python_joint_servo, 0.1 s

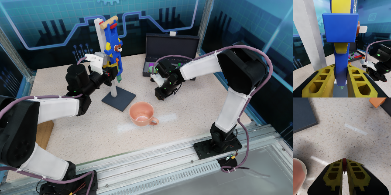R joints 26 95 50 -21 0 0, 324 -150 40, 37 19 -91, 43 -90 -1, 7. L joints -26 83 37 48 19 -1, 363 60 259, 70 -72 1, -72 -70 0, 22. Camera -225 73 694, 64 -17 -75, -26 -96 0
right.servo_j([0.451, 1.653, 0.874, -0.360, -0.001, 0.007])
right.gripper.move(0.007)
left.servo_j([-0.462, 1.451, 0.644, 0.830, 0.335, -0.017])
left.gripper.move(0.022)

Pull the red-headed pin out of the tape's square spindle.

right.servo_j([0.439, 1.713, 0.849, -0.338, 0.002, 0.001])
right.gripper.move(0.000)
left.gripper.move(0.000)
